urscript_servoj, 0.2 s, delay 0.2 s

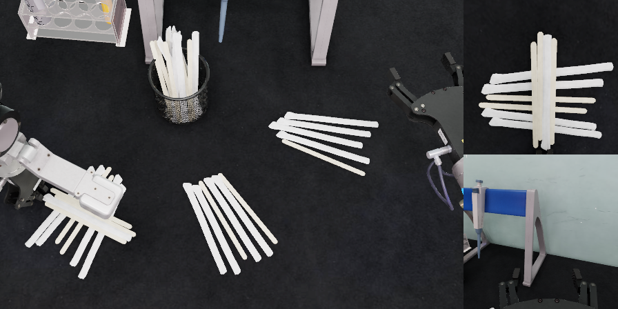R joints 39 67 -71 -98 69 -21 -12, 565 -256 195, 94 33 -8, 33 -94 0, 71. L joints -93 48 126 -83 -13 10 -58, 443 276 9, 0 1 -100, -91 42 0, 6. Camera 164 -1 855, 38 -1 -93, 2 -100 2
servoj([0.6812, 1.1643, -1.2425, -1.7062, 1.1963, -0.3646, -0.2084]) # right
rq_move(2) # right
servoj([-1.6222, 0.8435, 2.1995, -1.4483, -0.2260, 0.1742, -1.0043]) # left
rq_move(232) # left

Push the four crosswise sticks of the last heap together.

rq_move(0) # right
servoj([-1.6413, 0.8429, 2.1924, -1.4891, -0.2333, 0.2096, -1.0122]) # left
rq_move(218) # left
